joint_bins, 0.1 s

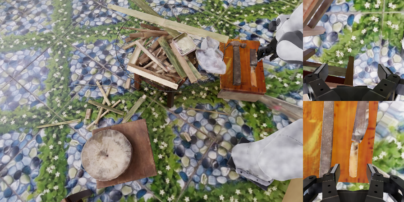R joints -16 -30 -43 -147 -29 126 -28, 202 -657 273, 0 -11 -99, -83 -55 6, 46. L joints -1 -41 -1 -154 1 111 44, 322 274 317, -2 2 -100, -100 2 2, 85. Camera 321 63 987, 24 -30 -92, -80 -60 -2

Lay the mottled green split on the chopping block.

130 122 132 134 130 116 125 138 128 128 128 128 128 128 128 255
